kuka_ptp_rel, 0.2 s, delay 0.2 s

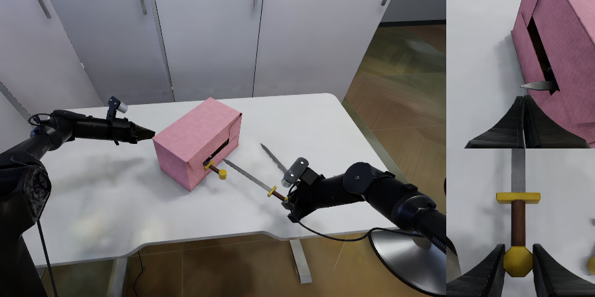R joints 1 73 -37 33 41 -65, 258 -200 70, 34 34 -88, 70 -71 0, 22. L joints 9 123 -93 -67 66 84, 494 180 105, 34 -77 -55, -78 -55 29, 0. Camera -15 -10 607, 65 -5 -76, -7 -100 0

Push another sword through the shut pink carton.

R: PTP_REL {A1 -0.07, A2 0.18, A3 -0.12, A4 0.01, A5 0.02, A6 -0.12}
R: GRIP(0.0)
